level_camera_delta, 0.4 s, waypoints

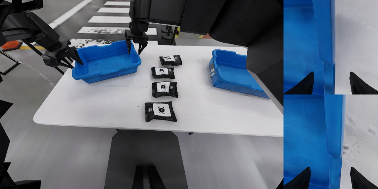R -43 267 427, -22 97 -8, 92 23 31, 56. L -330 271 330, 20 98 6, -93 21 -31, 51. Base. Camera 331, 0 87 50, 100 0 0

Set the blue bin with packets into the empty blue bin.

R502503500500500499501 L501499501501500500501 B500500500
